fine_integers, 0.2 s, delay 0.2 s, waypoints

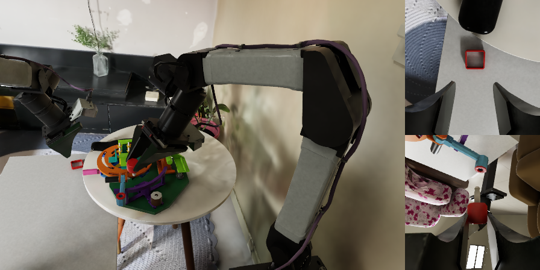R 211 -25 170, -6 46 -88, -85 -48 -20, 24. L 472 171 25, 13 -47 -87, -97 -24 -1, 51. Camera -269 -20 560, 80 -24 -55, -21 -97 11
21096,-2526,17046,-23790,13182,3952,2407,47239,17097,2506,21843,-17137,5815,5136

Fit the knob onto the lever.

20571,255,17615,-21174,15605,7742,0,47206,17007,2535,21869,-17145,5752,5194
